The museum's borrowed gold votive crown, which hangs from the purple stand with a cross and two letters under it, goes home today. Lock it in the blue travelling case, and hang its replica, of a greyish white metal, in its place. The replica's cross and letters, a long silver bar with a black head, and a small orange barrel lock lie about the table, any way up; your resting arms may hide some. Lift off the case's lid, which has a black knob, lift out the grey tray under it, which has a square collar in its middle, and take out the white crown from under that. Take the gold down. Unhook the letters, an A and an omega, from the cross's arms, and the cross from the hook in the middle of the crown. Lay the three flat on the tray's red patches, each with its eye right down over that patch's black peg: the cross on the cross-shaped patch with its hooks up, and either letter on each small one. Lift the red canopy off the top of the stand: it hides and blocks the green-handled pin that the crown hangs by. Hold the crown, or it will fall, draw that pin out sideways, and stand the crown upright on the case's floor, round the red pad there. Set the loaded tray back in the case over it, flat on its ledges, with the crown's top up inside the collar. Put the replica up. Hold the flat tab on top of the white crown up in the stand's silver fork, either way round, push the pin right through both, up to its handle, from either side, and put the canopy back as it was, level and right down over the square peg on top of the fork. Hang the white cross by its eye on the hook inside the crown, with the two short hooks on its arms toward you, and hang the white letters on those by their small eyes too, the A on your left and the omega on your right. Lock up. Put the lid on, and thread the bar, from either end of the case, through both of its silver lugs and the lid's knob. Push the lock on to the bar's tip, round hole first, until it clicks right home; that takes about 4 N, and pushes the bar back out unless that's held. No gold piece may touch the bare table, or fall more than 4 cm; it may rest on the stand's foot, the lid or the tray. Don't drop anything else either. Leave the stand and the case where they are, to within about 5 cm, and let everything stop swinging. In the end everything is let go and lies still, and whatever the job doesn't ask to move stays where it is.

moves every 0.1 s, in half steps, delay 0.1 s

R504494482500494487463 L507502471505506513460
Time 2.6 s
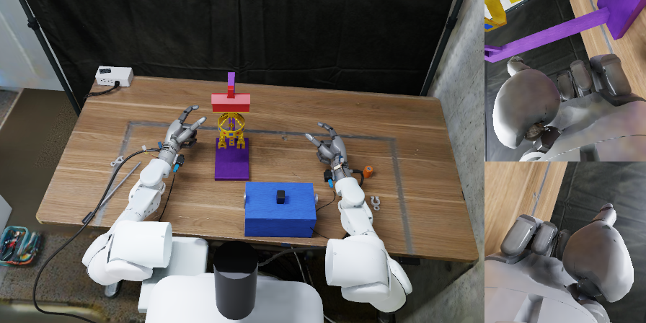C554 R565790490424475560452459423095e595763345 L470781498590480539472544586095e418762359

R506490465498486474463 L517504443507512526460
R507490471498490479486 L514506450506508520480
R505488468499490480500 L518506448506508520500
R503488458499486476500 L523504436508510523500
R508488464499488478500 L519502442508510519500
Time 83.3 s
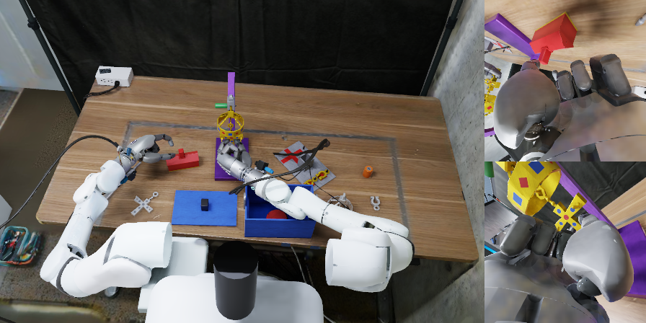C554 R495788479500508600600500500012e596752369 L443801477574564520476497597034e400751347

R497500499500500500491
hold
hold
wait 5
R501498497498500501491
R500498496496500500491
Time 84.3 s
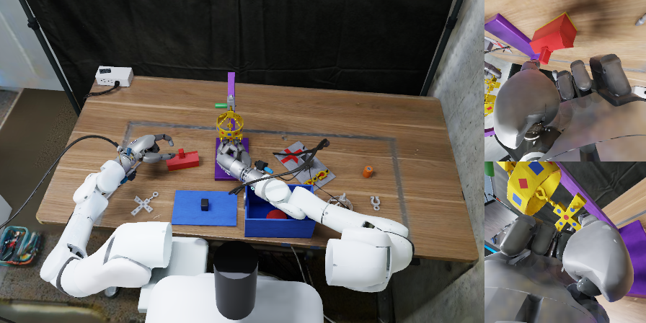C554 R495788479499508600600500501012e596752369 L443801477574564520476497597034e400751347

R502498495494500501491
R504496495494500501491
R504496495494500501491
R504496495494500501491
R504494495494500501491
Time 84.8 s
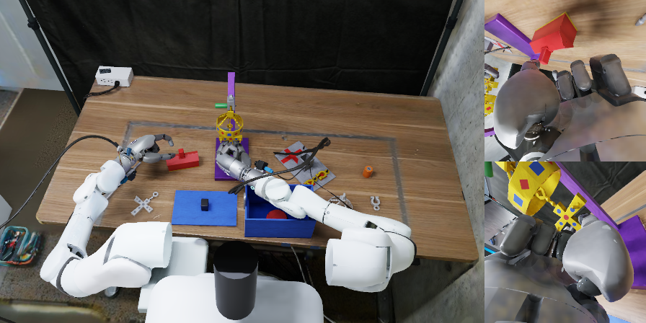C554 R494788477499514599600501501012e597752369 L443801477574564520476497597034e400751347

R505494497494500501491
R504494498495500503491
R504494498496502502491
R503492494496502500491
R503490489494500501491
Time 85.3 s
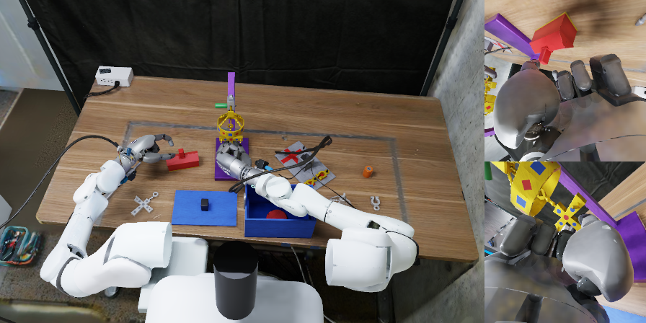C554 R495787476499519598600502500012e599751368 L443801477574564520476497597034e400751347

R503488489494500501491
R502488492
R502486490496500500491
R502488490494500501491
R502486492496500500491
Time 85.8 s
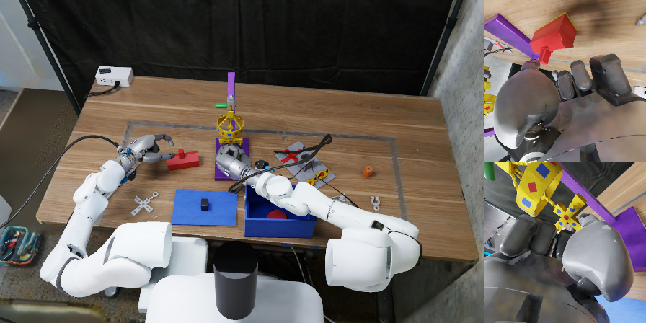C554 R495786472499525597600502500012e601749368 L443801477574564520476497597034e400751347

R502488492496502500491
R503488489
R502486487
R502490487
R502496492
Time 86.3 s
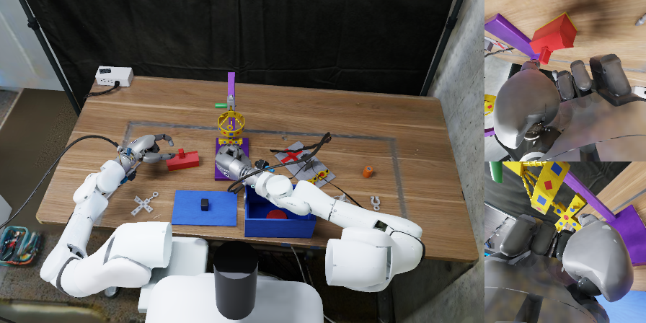C554 R495784469500527596600502500012e603748367 L443801477574564520476497597034e400751347

R503498496
R504500500
R504500500
R504498500
hold
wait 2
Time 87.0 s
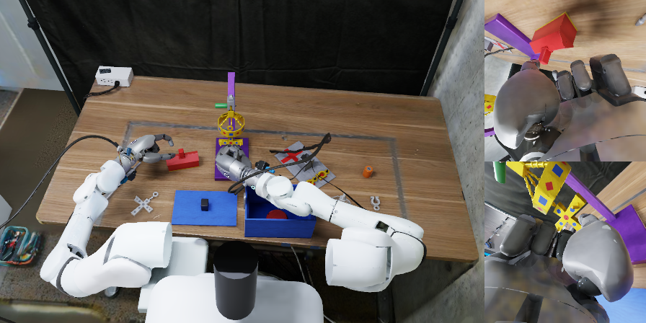C554 R495784468500527596600502500012e603748367 L443801477574564520476497597034e400751347

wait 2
R500518496494500501491
R500538491487500500491
R501548488482500500491
R498546488482500500491
R504538495480506504491
R511532503475512509491
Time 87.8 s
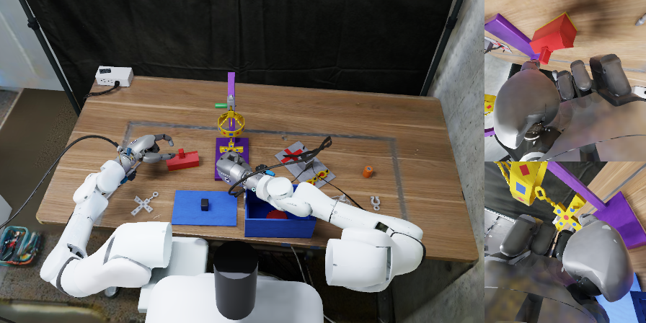C554 R495793466500540592600503498012e603749367 L443801477574564520476497597034e400751347

R523520513473518512491
R531516520473520514491
R540514524473520514491
R544518527472520515491
R549516528472520515491
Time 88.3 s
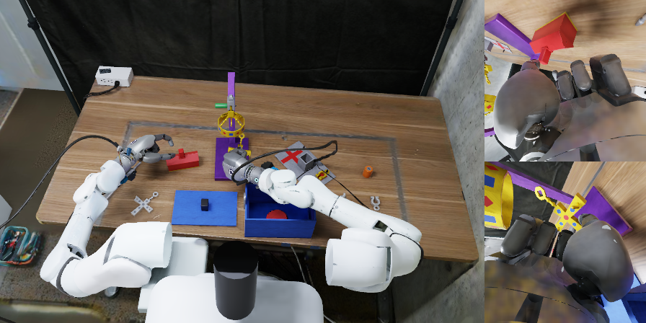C554 R502799468507562578597512481012e602749367 L443801477574564520476497597034e400751347

R550518530472522515491
R553518531473522514491
R554518530472522515491
R556518529471520513491
R556514534473520512491
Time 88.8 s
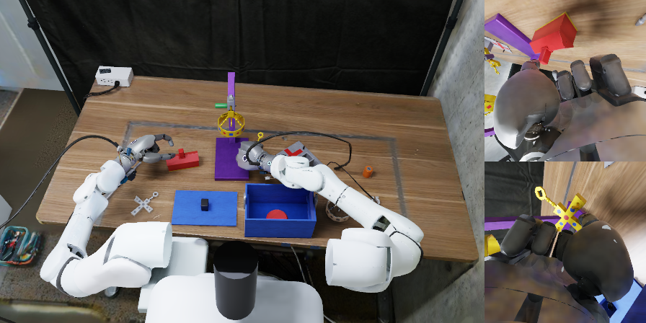C554 R514804474510581557590517460012e602748368 L443801477574564520476497597034e400751347

R557512535473522514491
R556514534472522515491
R558516533472522515491
R556514534473522514491
R554516530473520514491
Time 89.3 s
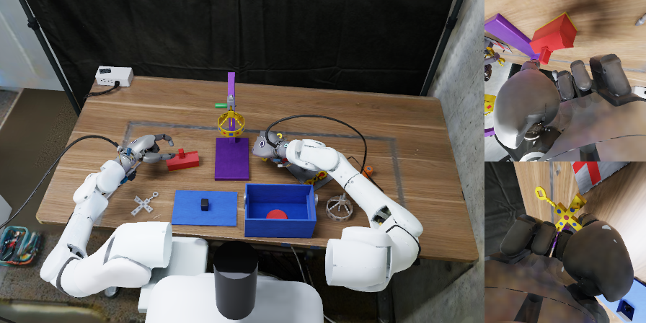C554 R528809480507594532579515440012e601745373 L443801477574564520476497597034e400751347

R551518527472520515491
R551518527472522515491
R545514526475520513491
R531508520484512508491
R524508515485510506491
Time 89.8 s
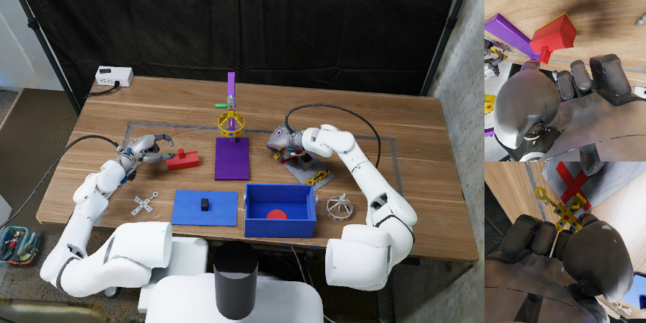C554 R539814485498600509566508426012e598742379 L443801477574564520476497597034e400751347

R517508511484510508491
R518506513486510507491
R517504511489510506491
R509502509495506503491
R507504505493504504491
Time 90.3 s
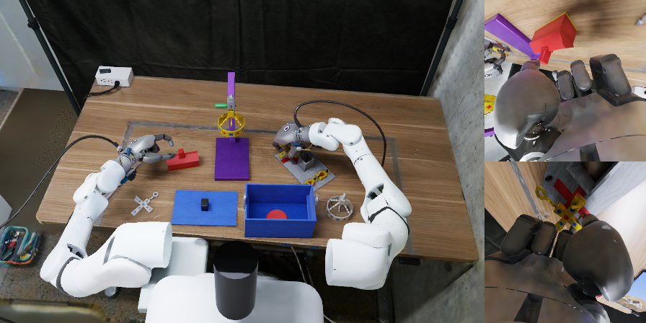C554 R544816487493600498560503420012e594739385 L443801477574564520476497597034e400751347

R505506504489506506491
R508508507489508506491
R507508505491506505491
R504504503495504503491
hold
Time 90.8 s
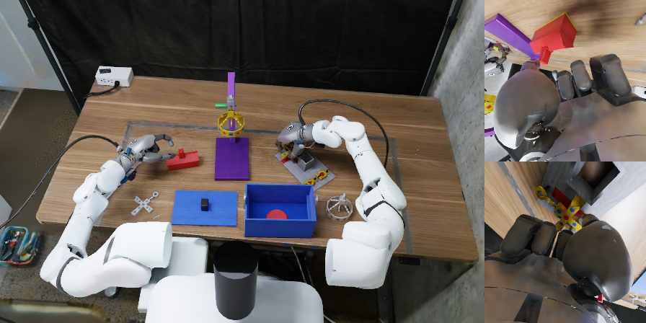C554 R546818487489599491556499417012e592737388 L443801477574564520476497597034e400751347

R496498502
R496498502
R496498502
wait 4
R501502497503502501491
R502504492504504500491
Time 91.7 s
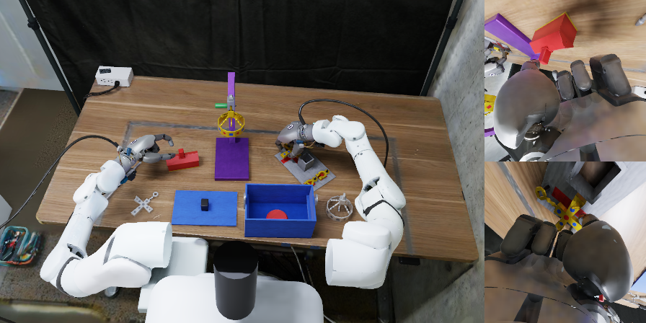C554 R545818488488599491555499417012e591737388 L443801477574564520476497597034e400751347

R503510489
R502510492
R502510499
R502514499
R501518497
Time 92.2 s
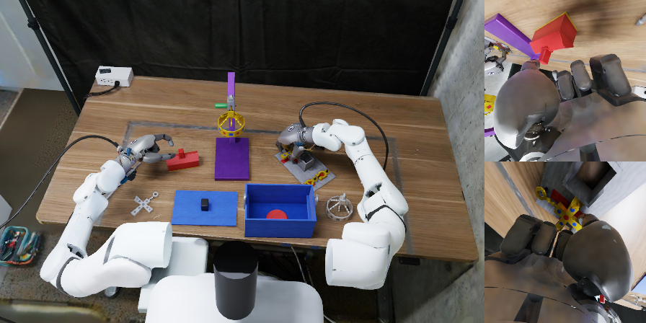C554 R546819487488599493554500416012e593739386 L443801477574564520476497597034e400751347

R499518498
R501512497
R501506497
hold
hold
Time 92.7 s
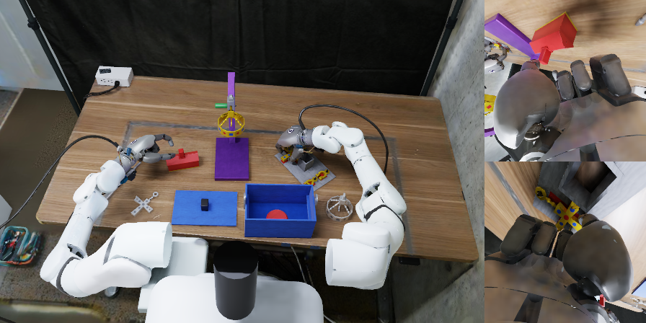C554 R546822487488599493554500416012e592739386 L443801477574564520476497597034e400751347

hold
R499504498 L516474501496502488500
R500508500 L532450501494502476500
R500508500 L530448505495502478500
R500504500500500500514 L530448505495502478500
R501504497500500500513 L534440505494502476500
R501504497499500498509 L533442503495502478500
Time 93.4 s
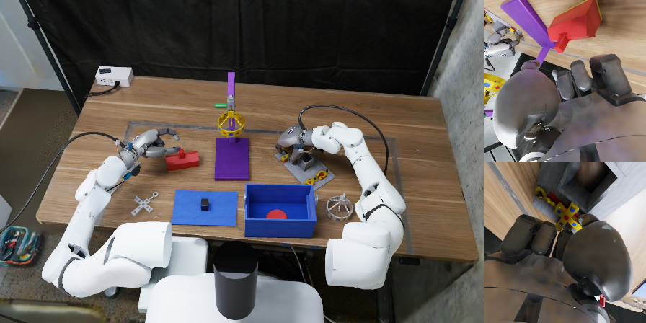C554 R546822488488599493554501416016e591739386 L449791477585551516478507597034e400752347

R501506493 L533442503497502477500
R503506494 L535438502496504475500
R502506495 L533442503495504478500
R502478495 L536432504495502473500
R502450495 L545418503492502468500
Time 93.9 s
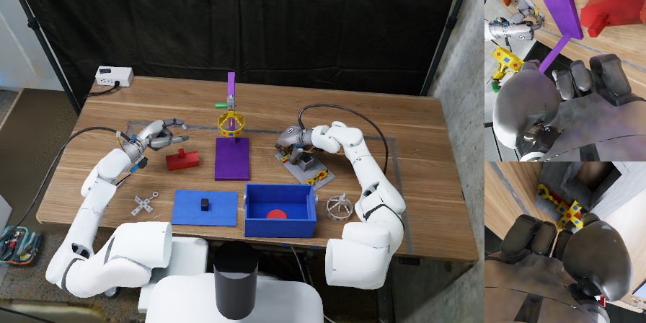C554 R546822487489599493554500416020e592739386 L457777477594532511483516597034e402754347

R496428502508496498517 L553412501493504465500
R489422506516492496517 L553410501493506465500
R479426491525486491509 L553414501492504464500
R472428481529480487500 L554414503492504464500
R463426472531478486500 L556418502492504464500e518512513
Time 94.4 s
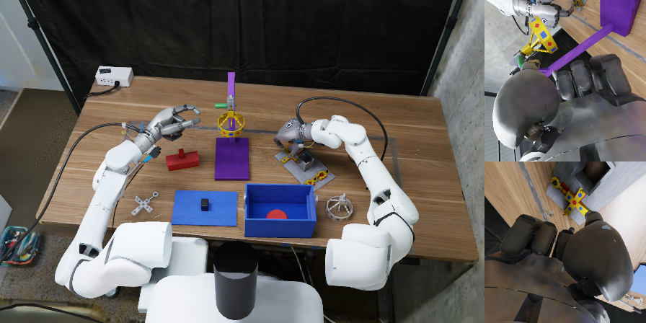C554 R544808484495600502560505420036e600740380 L470756477600502507493529596034e406757348

R460422471531478486500 L557422501493504465500e521514514
R460424471529480487500 L540458499497504481500
R463426472527482488500 L518484500499502494500
R472444481520486491500
R472446481519486492500
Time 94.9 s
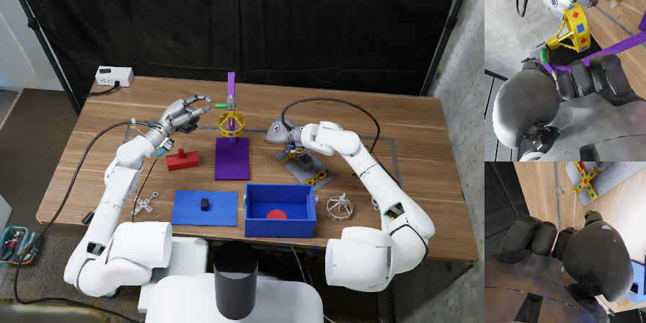C554 R536792477505597525574513434036e607741371 L478745478599484505500533594034e410759350

R470438477522484491500
R471444479520486491500
R471444479520488491500
R469440476524486490500
R468444478520486491500
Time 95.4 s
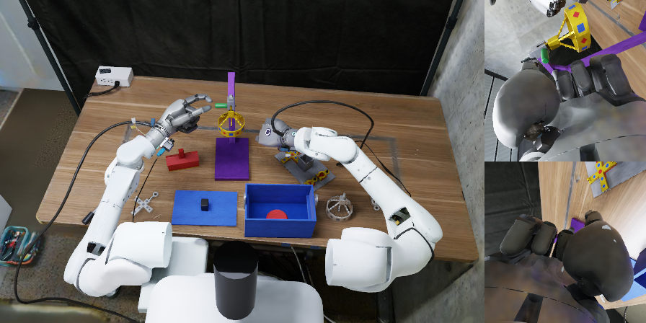C554 R529781471510590542582516446036e611740368 L478745478599484505500533594034e410759350

R469444476520486491500
R468438474523484488500
R469446476520486491500
R466446482520486491500
R461440482525482487500
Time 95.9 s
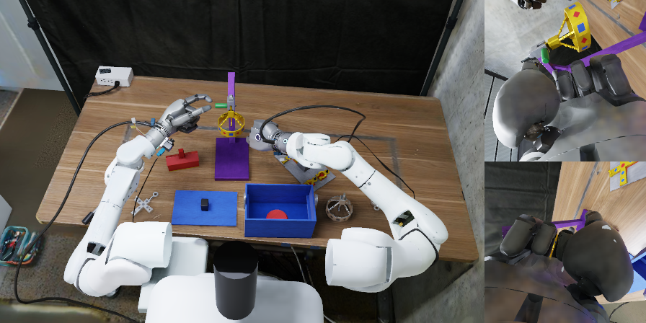C554 R522769465512581558590516459036e613739367 L478745478599484505500533594034e410759350

R467452484520486491500
R462452493520484491500
R453448498525482487500
R437440504529478487500
R432444509529478487500
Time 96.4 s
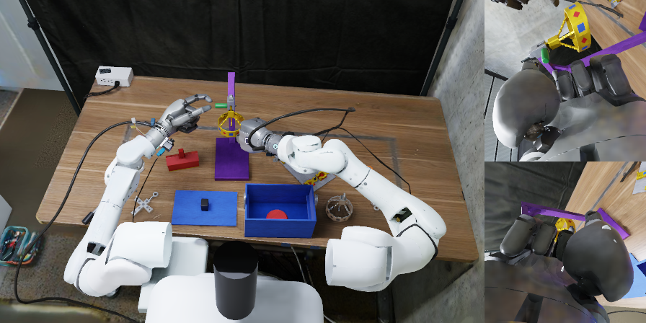C554 R511757464510565576597512477036e611737371 L478745478599484505500533594034e410759350

R458466506519486492500
R461470507517488493500
R464470512518488491500
R461470512516486492500
R474478511512490496500
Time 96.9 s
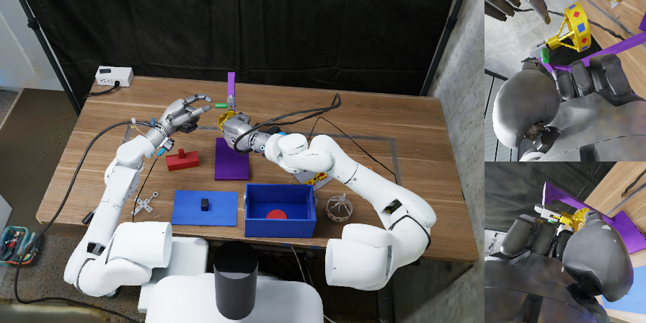C554 R502752466506553585599506489036e607737376 L478745478599484505500533594034e410759350

R479482511512492496500
R481484510512494496500
R480484509510494497500
R482484509507494496500
R485484510507494496500
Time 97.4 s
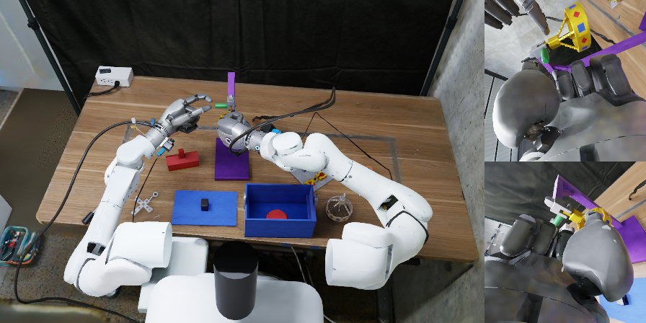C554 R498750468503545589600503495036e605736379 L478745478599484505500533594034e410759350

R487484509508494498500
R486486507508494498500
R489488506506496499500
R493488504
R495490503
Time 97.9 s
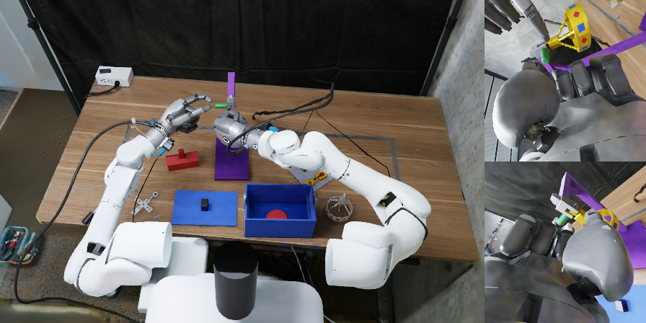C554 R496748470501541591600500499036e605735380 L478745478599484505500533594034e410759350

R496490502
R496490502
R496490502
R497492499
R500496500
R500496500
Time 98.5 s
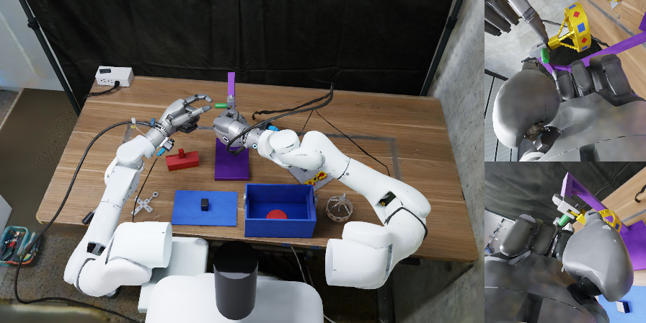C554 R495747470500540592600500499036e605734381 L478745478599484505500533594034e410759350

hold
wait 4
R500506513 L514502497
R500510525502498499500 L523504497
R501512524 L526506493
R499512516 L520506496
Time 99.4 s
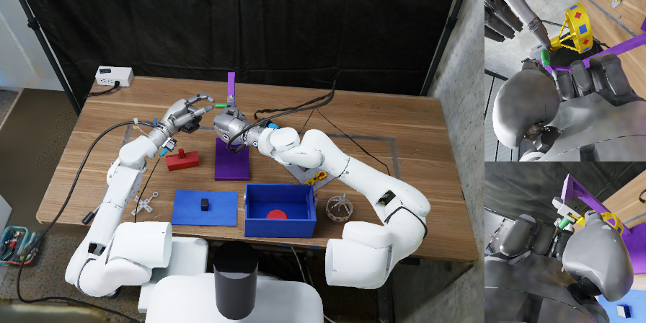C554 R495748473500539592600500500036e604734381 L480745478599484506500533594034e410760350

R497510515 L519502497
R498510517 L518502500
R499508512 L512502498
R498508510 L512502498
R498508513 L515500499
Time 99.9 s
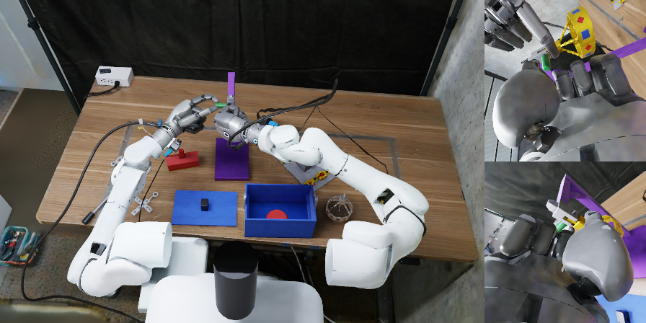C554 R495749476500539592600500500036e603734382 L484745478599484506500533594034e411760350

R499510514 L518500500
R498508510 L513500500
R497506504502500499463 L508502498500500500465
R498502501502500499463 L504502498500500500465
R499504498500500500485 L504502498500502500489
